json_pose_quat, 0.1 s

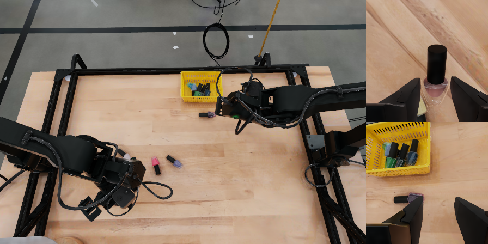R 146 -164 117, 59 19 -78, 0 -97 -24, 28. L -123 178 73, -31 -16 -94, -71 69 13, 26. Camera -197 13 742, 42 -1 -91, -2 -100 0
{"right": {"position": [0.146, -0.164, 0.117], "rotation": [0.113, -0.944, 0.040, -0.309], "gripper": 0.028}, "left": {"position": [-0.123, 0.178, 0.073], "rotation": [0.178, 0.394, -0.902, 0.009], "gripper": 0.026}}

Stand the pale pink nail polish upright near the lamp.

{"right": {"gripper": 0.029}, "left": {"position": [-0.172, 0.167, 0.074], "rotation": [0.332, 0.331, -0.883, 0.030], "gripper": 0.000}}
